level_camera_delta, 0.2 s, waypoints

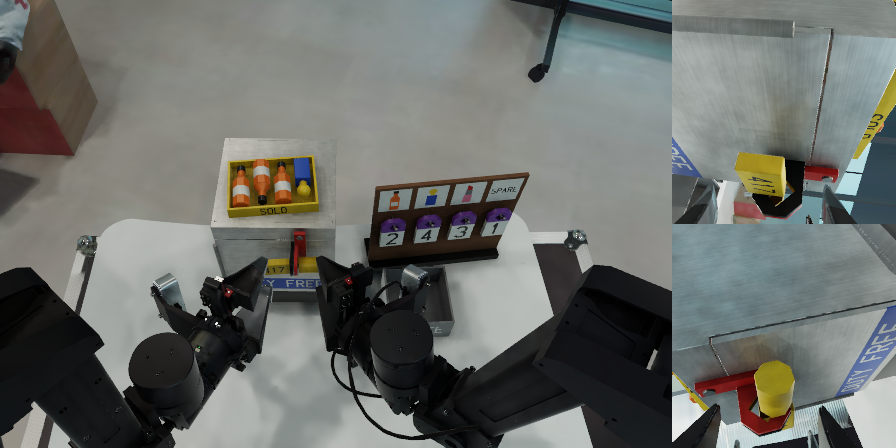R -10 612 346, -50 21 84, -1 97 -25, 48. L -85 613 344, 43 12 89, -1 -99 14, 52. Camera 780, 1 82 58, 100 -1 0

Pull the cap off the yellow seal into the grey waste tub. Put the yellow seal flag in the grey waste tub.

R488506526499501499499 L512506526499500501499
